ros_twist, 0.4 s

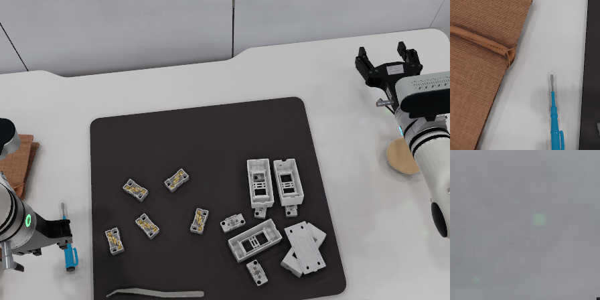R 587 -300 108, 97 -1 -23, 0 -100 4, 62. L 325 253 103, 11 2 -99, 13 -99 -1, 31. Camera 92 34 789, 45 -6 -89, -13 -99 0

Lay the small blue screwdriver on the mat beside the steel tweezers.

right_twist: {linear: {x: 0.000, y: 0.000, z: 0.000}, angular: {x: 0.00, y: 0.00, z: 0.00}}
right_gripper: {position: 0.062}
left_twist: {linear: {x: 0.031, y: 0.003, z: -0.044}, angular: {x: -0.01, y: 0.01, z: 0.03}}
left_gripper: {position: 0.030}
